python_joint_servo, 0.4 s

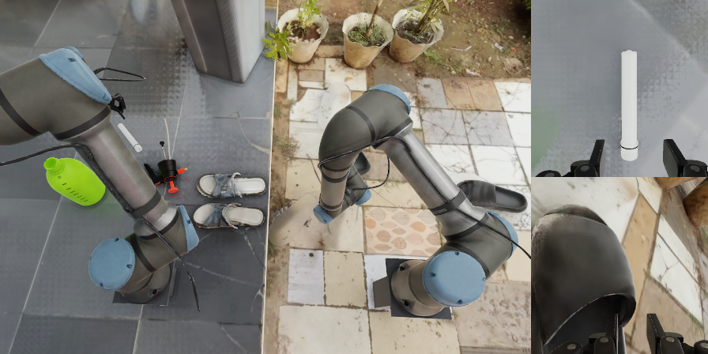R joints -49 -163 -115 34 43 -2, 608 -310 71, 72 -36 -60, 22 -70 68, 28. L joints -55 -121 -102 -49 90 -8, 564 639 279, -1 -1 -100, 69 -73 0, 51. Camera -114 0 1269, 42 5 -91, 5 -100 -3
right.servo_j([-0.857, -2.853, -2.012, 0.595, 0.752, -0.029])
right.gripper.move(0.028)
left.servo_j([-0.956, -2.116, -1.778, -0.852, 1.577, -0.142])
left.gripper.move(0.051)

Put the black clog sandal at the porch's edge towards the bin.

right.servo_j([-0.898, -2.893, -1.946, 0.607, 0.771, -0.081])
